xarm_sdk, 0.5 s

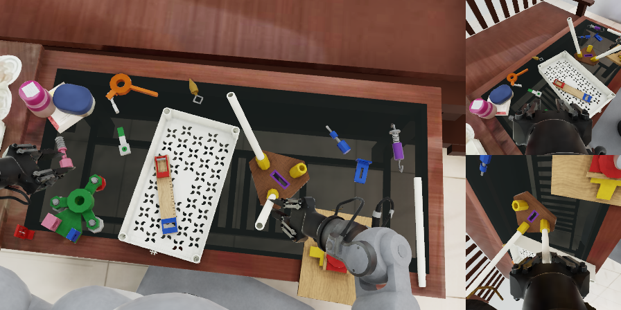R 350 16 103, 15 71 -69, -87 -23 -43, 16. L 228 401 240, 52 -24 -82, -43 -90 0, 34. Camera 120 -5 1193, 26 12 -96, 43 -90 0
right.set_servo_cartesian([350.5, 16.1, 103.3, -148.1, 35.4, -55.1])
right.set_gripper_position(151)
left.set_servo_cartesian([227.6, 401.3, 240.3, -179.7, -34.8, -25.6])
left.set_gripper_position(325)

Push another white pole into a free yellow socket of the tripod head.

right.set_servo_cartesian([356.6, 3.7, 97.2, -146.3, 39.8, -52.0])
right.set_gripper_position(0)
left.set_servo_cartesian([227.5, 401.4, 240.3, -179.7, -34.8, -25.6])
left.set_gripper_position(332)
